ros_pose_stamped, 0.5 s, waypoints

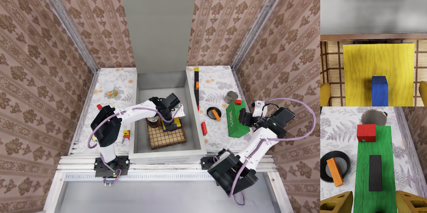R 214 -441 177, 70 -8 -71, -12 -99 -1, 44. L 235 -46 76, 8 -34 -94, -98 -22 0, 92. Camera -108 3 845, 50 3 -87, 0 -100 -3
right_pose: {position: {x: 0.2143, y: -0.4406, z: 0.1765}, orientation: {x: 0.922, y: -0.057, z: 0.382, w: 0.019}}
right_gripper: {position: 0.0441}
left_pose: {position: {x: 0.2352, y: -0.0458, z: 0.0756}, orientation: {x: 0.768, y: -0.615, z: 0.141, w: 0.110}}
left_gripper: {position: 0.0916}

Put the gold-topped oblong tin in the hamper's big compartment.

right_pose: {position: {x: 0.2141, y: -0.4407, z: 0.1767}, orientation: {x: 0.922, y: -0.057, z: 0.382, w: 0.019}}
right_gripper: {position: 0.0436}
left_pose: {position: {x: 0.3243, y: 0.0486, z: 0.2291}, orientation: {x: 0.916, y: -0.350, z: 0.177, w: 0.090}}
left_gripper: {position: 0.0930}
